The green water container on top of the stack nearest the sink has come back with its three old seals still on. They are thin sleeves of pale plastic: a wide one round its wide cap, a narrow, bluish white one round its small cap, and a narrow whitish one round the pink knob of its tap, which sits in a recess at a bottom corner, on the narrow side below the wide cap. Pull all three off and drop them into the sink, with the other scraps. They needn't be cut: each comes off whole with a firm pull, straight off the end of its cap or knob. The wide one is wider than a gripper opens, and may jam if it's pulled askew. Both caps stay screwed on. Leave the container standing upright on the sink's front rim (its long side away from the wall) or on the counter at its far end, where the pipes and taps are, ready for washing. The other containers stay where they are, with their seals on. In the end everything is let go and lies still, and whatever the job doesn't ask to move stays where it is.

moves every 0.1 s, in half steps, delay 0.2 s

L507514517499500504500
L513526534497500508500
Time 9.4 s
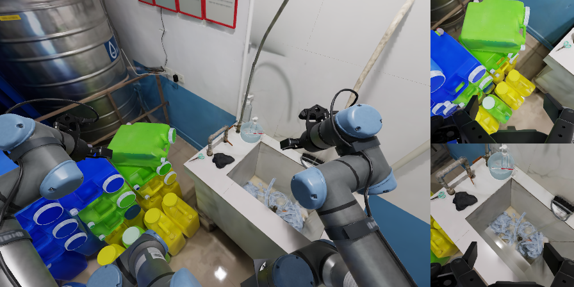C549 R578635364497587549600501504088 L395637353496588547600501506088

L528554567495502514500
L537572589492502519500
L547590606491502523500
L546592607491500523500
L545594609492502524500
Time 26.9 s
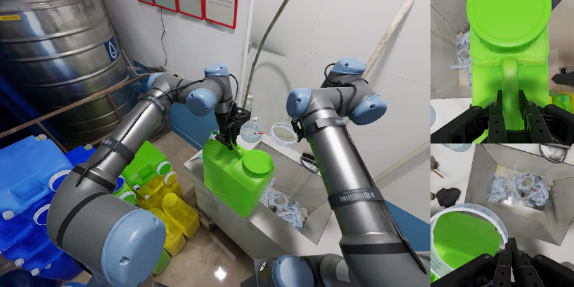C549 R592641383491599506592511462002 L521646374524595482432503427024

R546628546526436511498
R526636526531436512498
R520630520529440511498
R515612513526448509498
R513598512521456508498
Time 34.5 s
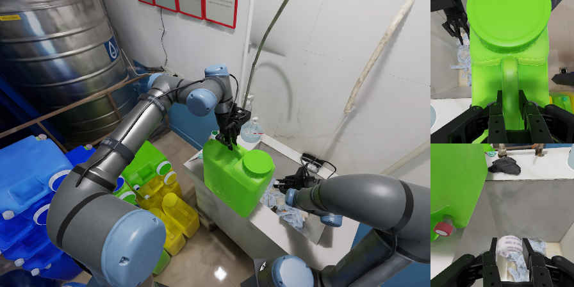C549 R588721378436564542558505581036 L521646374524595482432503427024

R506496512 L500504500
L500504500
L500504500
L500504500
L500504500
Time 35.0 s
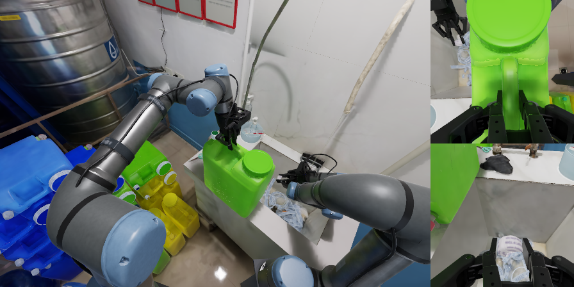C549 R590720382437565543557500582036 L521646374524595482432503427024

L500504500
L500504500
R500496500500500500519 L500502500500500500517
R500494500500500500519 L500502500500500500517
R501476498498500499519 L497478500500500500525
R501460498498502496513 L495454504500500500516
R502426497495504494500 L493436507499490502514
R502406494490504493500 L492440511496480505507
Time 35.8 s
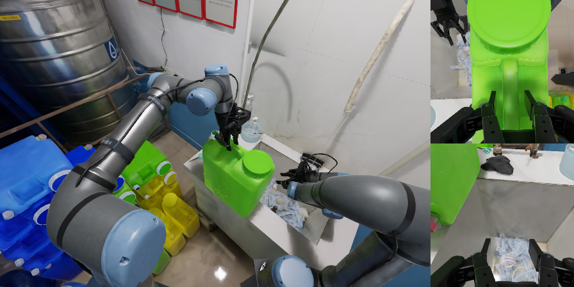C549 R590717381438566542557501582055 L521642374524595482432503427048

R503370492489504492500 L488458513490454510507
R504352491487506491500 L483478517487434515500
R504338488487506488500 L479490519483414520500
R504340488485506487500 L478488521483408520500
R501340488487506488500 L478488521482404519500
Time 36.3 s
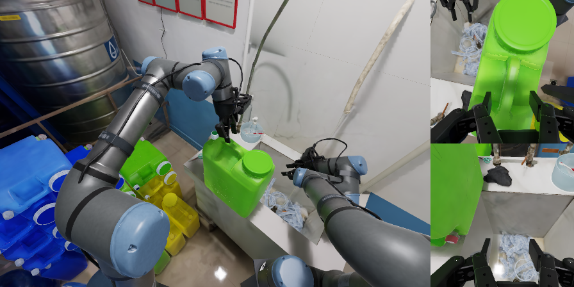C549 R591689379444574538561505579055 L518634377522596483465492407055

R498340489485508489500 L478488521482402519500
R476344485487506488500 L479490522483402520500
R457348484486506485500 L479492522483402520500
R421370483489504485500 L478496521484402518500
R398386484489504485500 L476498522484402518500
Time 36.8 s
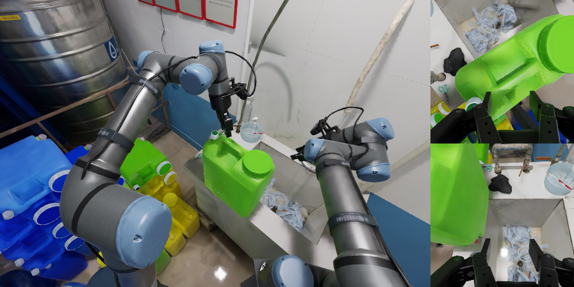C549 R587653376453583531565508576055 L514631381519597486542479412055

R368420481493502485500 L476500522486402519500
R358438482496502485500 L476502522487402518500
R348462482498500486500 L478504521488402516500
R348468484498500486500 L478506521488402516500
R355478486498498486500 L478508521488400516500
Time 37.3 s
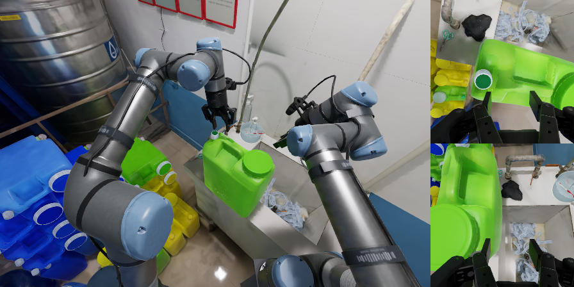C549 R558635372465590526567505574055 L509632386515598488594482472055

R362484489499500487500 L476510522488400516500
R392506496499500492500 L478512521491406513500
R414524502 L479512519491412513500
R445534507 L482510514493426510500
R460534508 L485506514495438511500
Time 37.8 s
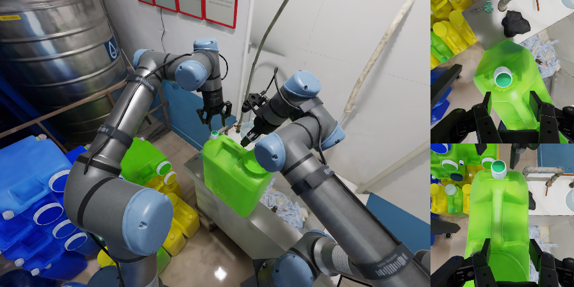C549 R530634370472593525567501574055 L504634391512599490588494547055

R484520506 L490506510497458508500
R493508503 L493504507496470505500
L496502502499486502500
L497502500500494500500
hold
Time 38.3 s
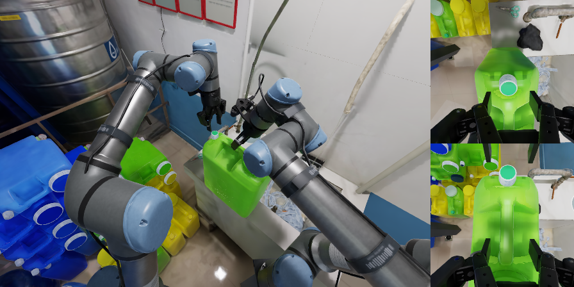C549 R524638371472593525567501574055 L502635392510599490567500574055

hold
hold
hold
R496512502501500498495 L500514500
R491526506501500498495 L501530498
R487542508500500500490 L502544497
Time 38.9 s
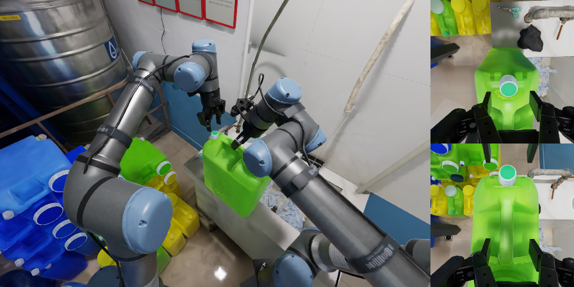C549 R524639372472593525567500574055 L502636392510599491567500574055

R484546508500500500494 L504546495
R487544508500500500492 L504542495500500500495
R489538509 L504538495500500500495
R493526507500500500487 L504526498500500500490
R495518504500500500489 L504516498500500500495
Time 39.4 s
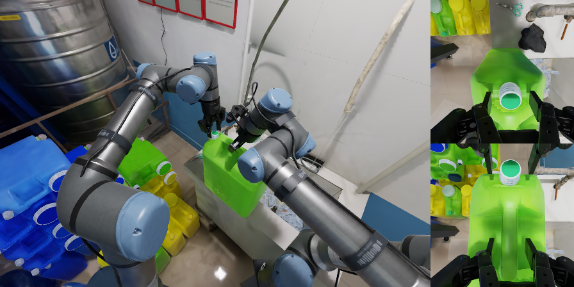C549 R521648373472593526567500574042 L502646392510599491567500574050

R499508502500500500460 L501504498500500500460
R499504502498500499468 L501502498500500500460
R499502502498500499469 L500500500500500500460
R499502502500500500477 L500500500500500500462
R500500500500500500477 L501500498500500500462
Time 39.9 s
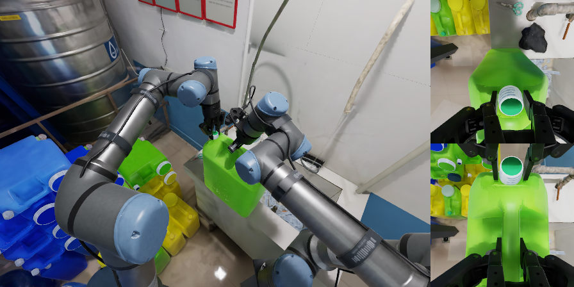C549 R520650374473593525567500574023 L502648392510599491567500574038

R500500500500500500477 L501500498500500500462
hold
R500502500 L501492498
R502504501 L501484498
R502504501 L501476498
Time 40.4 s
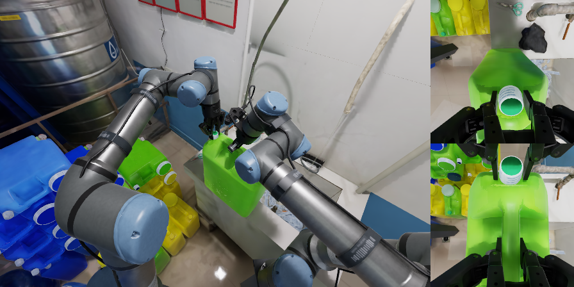C549 R520650374473593525567500574023 L502648392510599491567500574038

R503506500 L503472500
R501506498 L503466500
R501506498 L503460500
R501506498 L503456500
R503504500 L502458501
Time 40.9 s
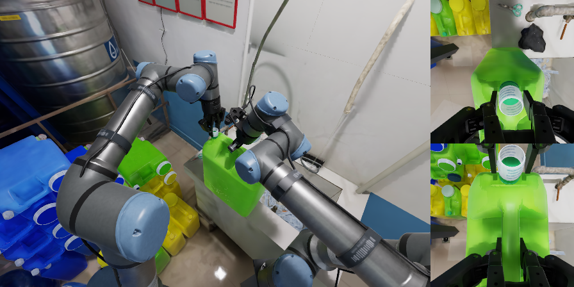C549 R520650374472593525567500574023 L502641391510599491567500574038

R503504500 L500476503
R503504500 L500492503
R503504500 L500502500
R503504500
R503504500
